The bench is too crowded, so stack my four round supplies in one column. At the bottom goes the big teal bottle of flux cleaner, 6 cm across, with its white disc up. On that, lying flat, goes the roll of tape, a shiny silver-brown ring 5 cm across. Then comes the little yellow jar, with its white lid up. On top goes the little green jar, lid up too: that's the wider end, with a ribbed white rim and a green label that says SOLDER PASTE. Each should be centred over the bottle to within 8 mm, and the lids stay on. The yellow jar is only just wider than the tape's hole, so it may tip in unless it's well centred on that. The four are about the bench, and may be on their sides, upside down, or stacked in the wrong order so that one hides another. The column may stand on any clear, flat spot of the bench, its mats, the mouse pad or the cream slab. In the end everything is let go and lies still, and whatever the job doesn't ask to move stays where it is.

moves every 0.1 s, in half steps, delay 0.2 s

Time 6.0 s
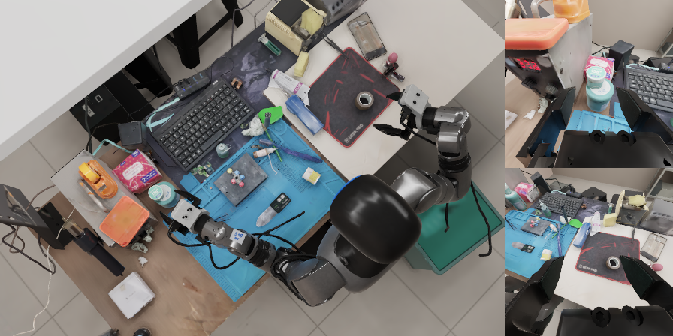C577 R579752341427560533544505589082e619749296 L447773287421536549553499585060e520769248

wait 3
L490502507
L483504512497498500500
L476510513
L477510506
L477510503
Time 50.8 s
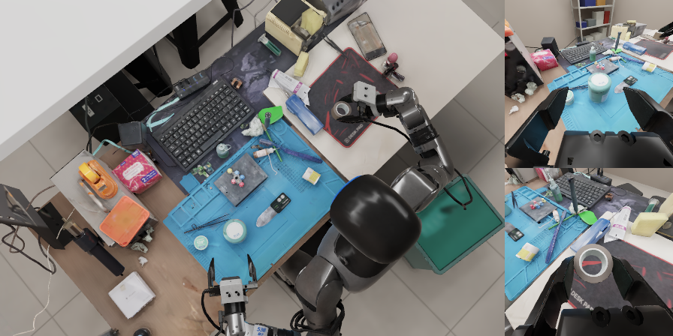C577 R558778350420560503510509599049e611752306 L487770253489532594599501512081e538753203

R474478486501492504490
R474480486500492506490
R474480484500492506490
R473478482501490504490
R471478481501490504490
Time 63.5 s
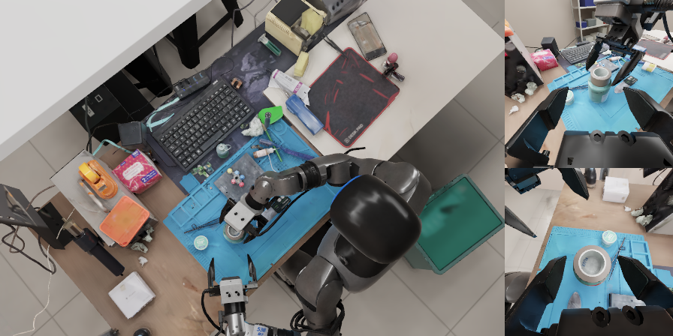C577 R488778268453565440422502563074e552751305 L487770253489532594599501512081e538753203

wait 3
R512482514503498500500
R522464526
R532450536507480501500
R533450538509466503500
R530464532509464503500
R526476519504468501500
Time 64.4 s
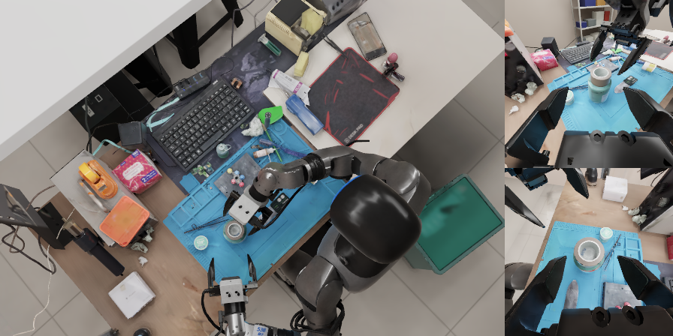C577 R492773274456568441419498558074e553749310 L487770253489532594599501512081e538753203

R523482517504472501500
R516486518504478501500
R517492522506478500500
R516494524507476501500
R518496531507476501500
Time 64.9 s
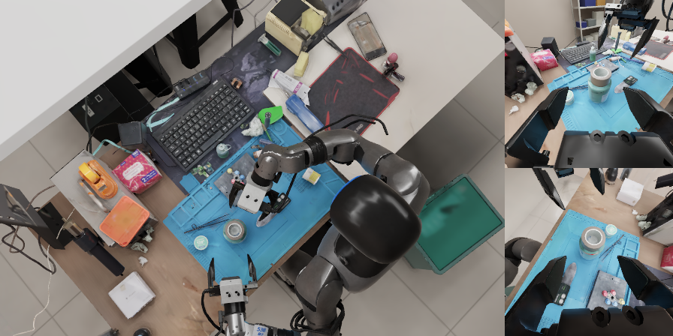C577 R497769279469571437408494538074e554743318 L487770253489532594599501512081e538753203

R513496524504480501500
R512498525506480503500
R512500528507480504500
R515504534509478503500
R512502528507480501500
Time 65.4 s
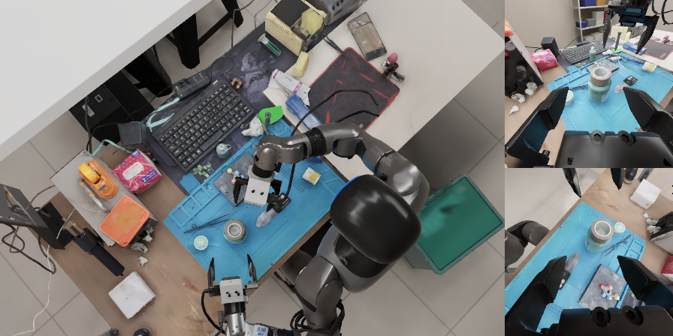C577 R501769284481574436402493521074e554740321 L487770253489532594599501512081e538753203

R513502527507480501500
R516504529509480503500e505476515
R519504532509478503500e505472518
R516504524506480503500
R517502514501480501479
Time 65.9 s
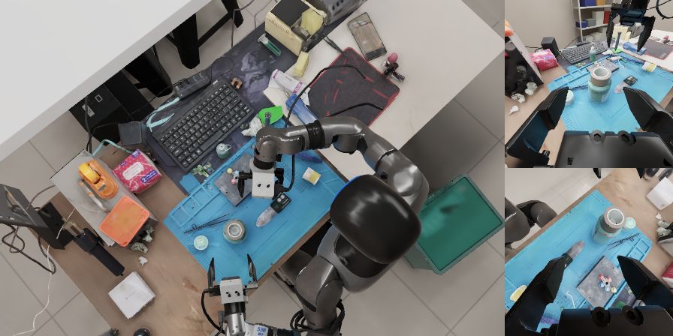C577 R505771290491579440400491503074e555737323 L487770253489532594599501512081e538753203

R520502519504480501479
R522502526506478503487
R517500522506482503500e502474513
R517500522507482504500e503470514
R522502518506480503500
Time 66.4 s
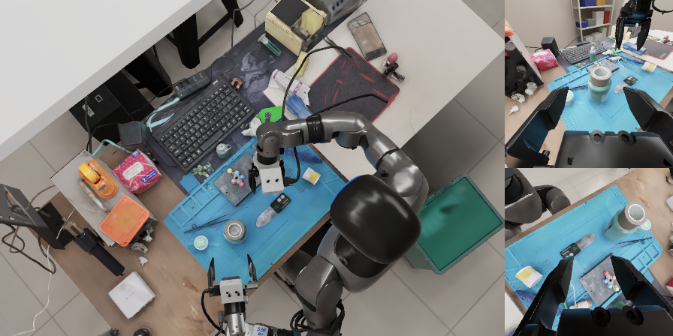C577 R509773294500581442401491487054e556735324 L487770253489532594599501512081e538753203

R524506515504478501500
R519502515504482501500
R520500519506482503500
R523502519507482504500e506474511
R526502519507480504500e507468513
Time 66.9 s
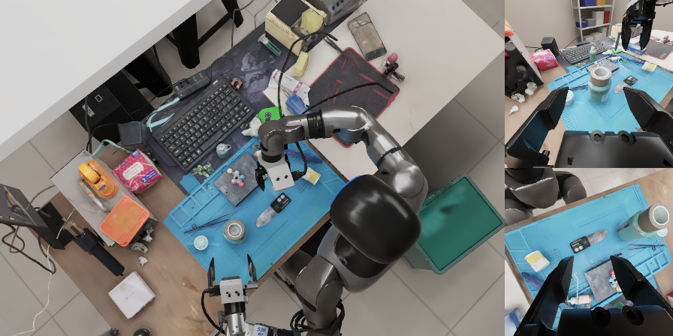C577 R515774297510585448406491468053e557731326 L487770253489532594599501512081e538753203

R524502512504482501500
R524504507501482501500
R521504512503482503500
R523506517507480504500
R523508517507480504500e503476506
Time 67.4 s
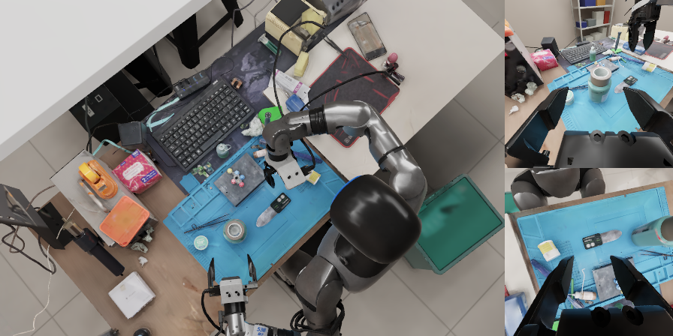C577 R521776301517588456412493452053e558727328 L487770253489532594599501512081e538753203

R523508519509482503500e500472506
R523510517504482501500
R523512514503482500500
R517510517506482503500
R510506515506490503500
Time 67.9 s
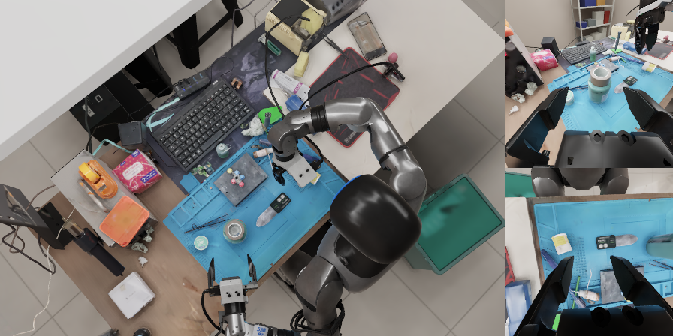C577 R527779304524591465423495437053e558724329 L487770253489532594599501512081e538753203

R509506514503492503500e499480501
R512508514503492503500e499478501
R512510517504490501500
R512510514503492503500
R506506514504492504500
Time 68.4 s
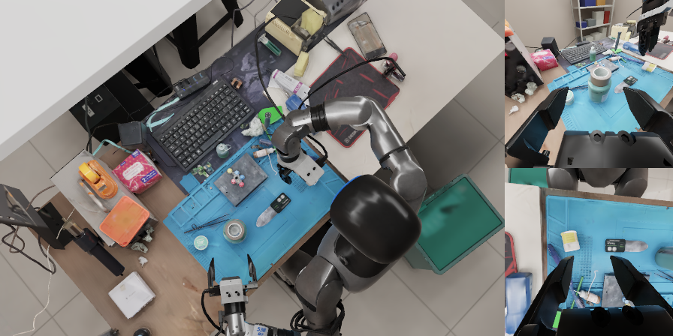C577 R531781306527592471431498427053e558723329 L487770253489532594599501512081e538753203

R506506514503494503500
R506506511503494503500
R504506513503496503500
R503504511503498503500e497490500
R502504510501498501500e497490500
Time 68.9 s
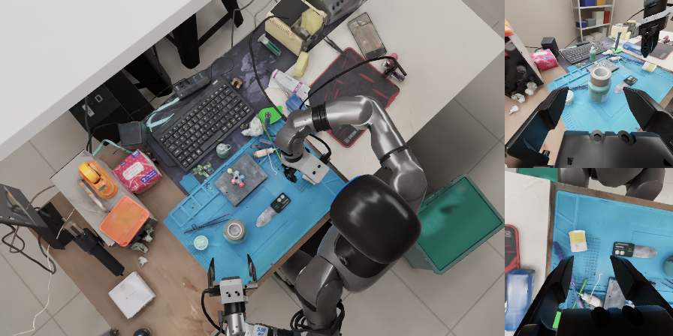C577 R534783308529593476438499422053e559723330 L487770253489532594599501512081e538753203

R502504510501498501500
R500504508501498501500
R497504509
R497504509503500503500
R499504507
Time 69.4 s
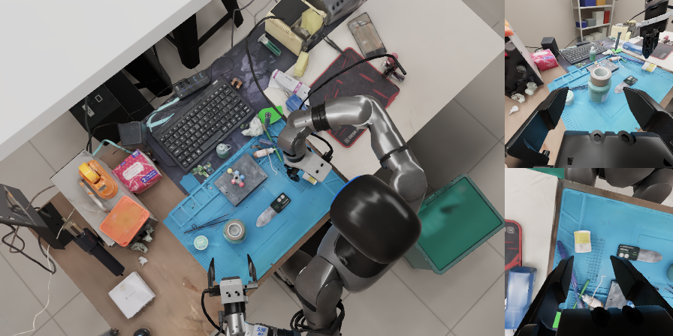C577 R535784309530593479442500418053e558722330 L487770253489532594599501512081e538753203

R499504507501500504500
R500504508500500503500
R500502508501498501500
R500502508
R499502507501500501500
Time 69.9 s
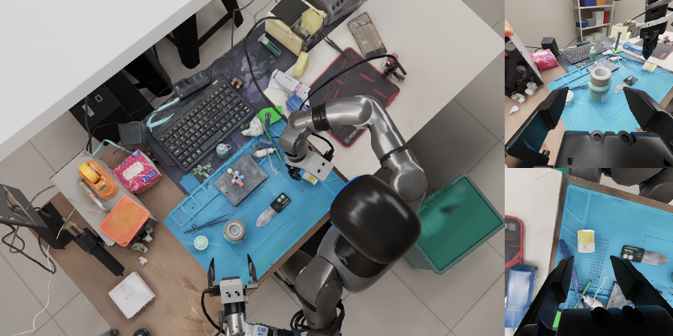C577 R536785310530594482445501416053e559722330 L487770253489532594599501512081e538753203

R500504508501500501500
R499502507
R496500504
R494500503
R494498503
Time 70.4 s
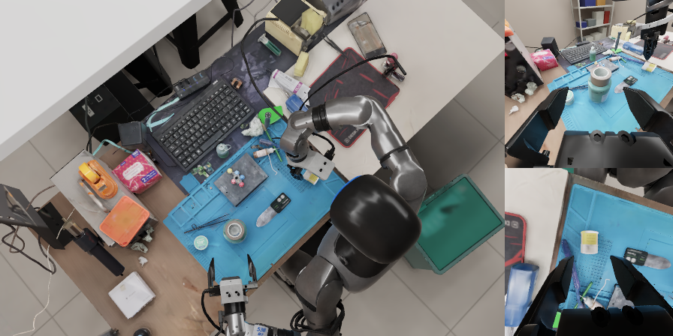C577 R537786311531594484448502415053e559723330 L487770253489532594599501512081e538753203

R494498503
R494498503
R494498503
R496498501
hold
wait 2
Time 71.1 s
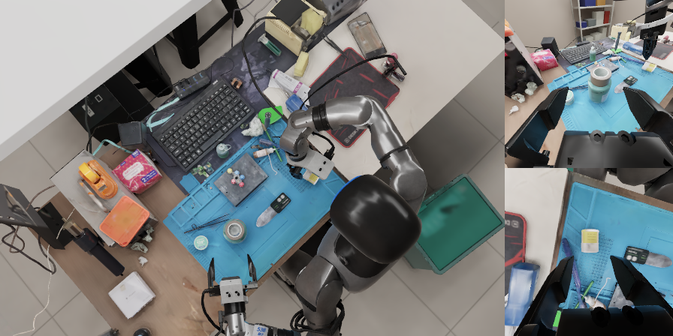C577 R537786312530594484447502415053e559723330 L487770253489532594599501512081e538753203

hold
hold
R503512500
R506520500499500501500
R510526501
R509524503
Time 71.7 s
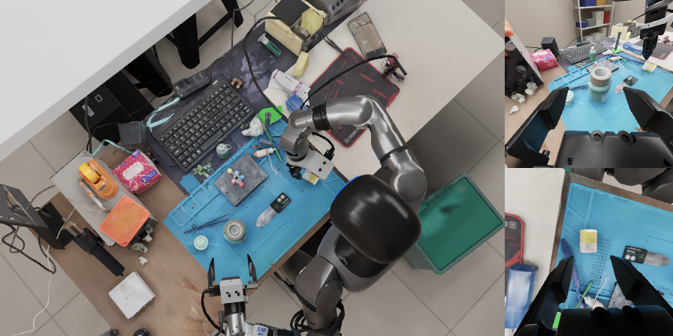C577 R537787311530594482445501416053e559723330 L487770253489532594599501512081e538753203

R508522500
R506522500
R506520497
R506518497
R506516497
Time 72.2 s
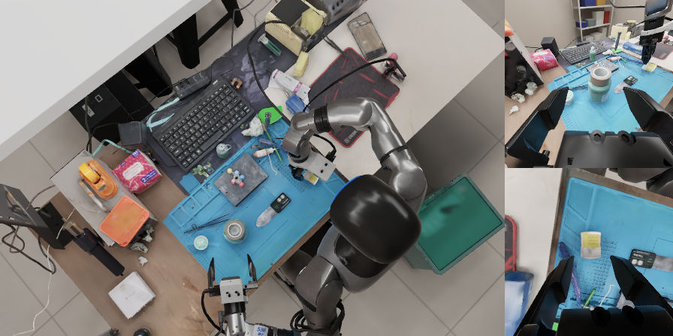C577 R538791311529594481445500416053e560726330 L487770253489532594599501512081e538753203

R506514497
R504514499
R504514499
R504512499
R506512497
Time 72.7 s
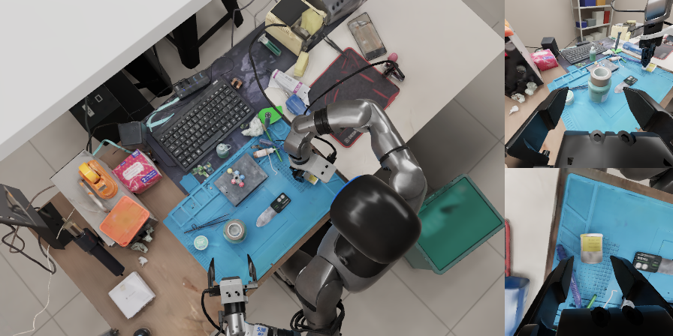C577 R539794311529594481445500416053e560728330 L487770253489532594599501512081e538753203

R506512497
R503512497
R503510497
R504510499
R504510499
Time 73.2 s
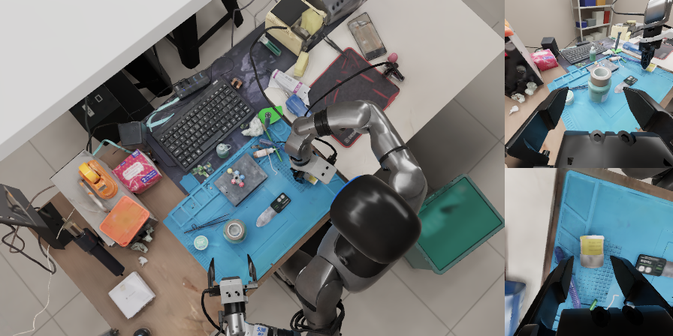C577 R540796310529594482445500416053e561729329 L487770253489532594599501512081e538753203

R504510499
R504510499
R506510497
R504510499
R503508497
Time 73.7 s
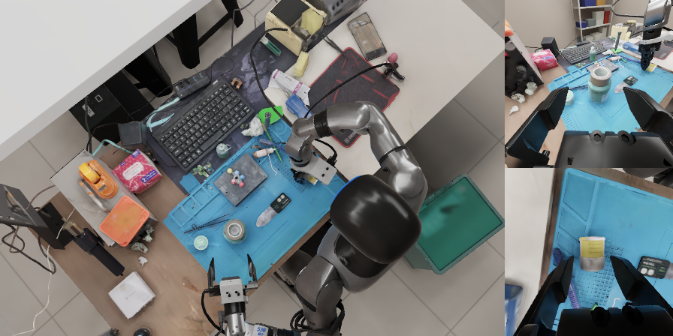C577 R540798310529594482445500416053e561730329 L487770253489532594599501512081e538753203

R503506497
R504506499
R504506499
R504506499
R503504497500496500460
